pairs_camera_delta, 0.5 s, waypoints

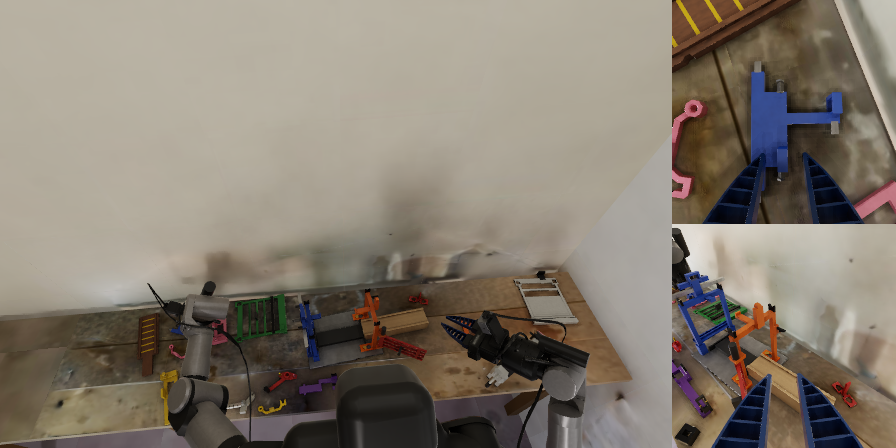R 315 278 977, -71 -24 66, 65 -59 48, 22. L -507 371 1250, -44 45 78, 23 -78 58, 31. Camera 1203, -3 -65 -76

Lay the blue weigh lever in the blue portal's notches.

R: position x=+0 y=+0 z=+0 rotation rx=+0.0 ry=+0.0 rz=+0.1 grip=-1 | L: position x=-1 y=+0 z=+0 rotation rx=+0.0 ry=+0.0 rz=+0.1 grip=-31
